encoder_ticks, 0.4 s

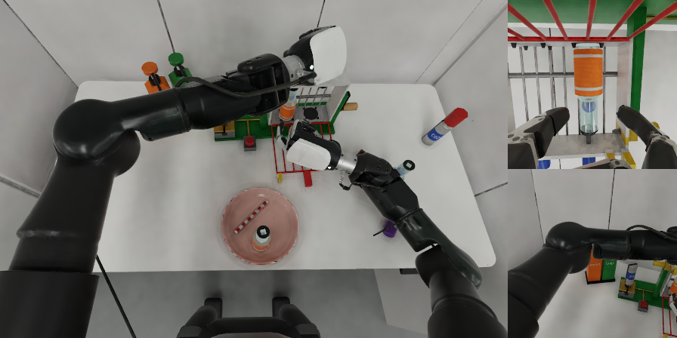R joints -33 -34 37 20 -127 5 -45, 535 -127 126, 98 14 -12, -14 99 1, 46, tips 4 116 185, 6 184 179, 0 118 110, -25 125 117, -49 124 113. L joints -89 13 -78 22 52 2 -24, 588 -127 270, 69 17 -71, 24 -97 1, 36, tips 4 122 190, 5 176 186, 10 119 114, 34 124 118, 58 125 113. Camera 151 2 717, 40 -3 -92, -2 -100 3
1676,1664,2468,2281,607,2100,1534,46,4,116,185,6,184,179,0,118,110,-25,125,117,-49,124,113,1035,2200,1163,2298,2639,2069,1775,36,4,122,190,5,176,186,10,119,114,34,124,118,58,125,113

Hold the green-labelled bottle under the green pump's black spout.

1736,1639,2454,2199,597,2103,1614,63,3,111,186,5,189,179,0,118,110,-25,125,117,-49,124,113,1052,2243,1198,2273,2596,2094,1771,0,1,145,180,3,157,179,10,119,114,34,124,118,58,125,113
